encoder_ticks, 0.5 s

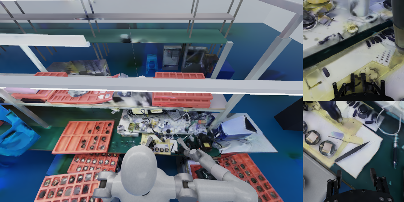R joints -19 90 -23 -117 65 17 5, 335 -289 73, 44 37 -82, 63 -78 -1, 59. L joints 3 9 37 -90 -9 22 7, 435 -34 14, 75 -44 -50, -50 -86 0, 14. Camera -56 -49 1276, 65 3 -76, 3 -100 -1
1829,3075,1790,721,2783,2247,2103,59,2077,2147,2471,1028,1945,2295,2123,14

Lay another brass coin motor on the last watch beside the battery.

1829,3075,1790,721,2783,2247,2103,60,2055,2152,2491,1042,1925,2292,2136,14
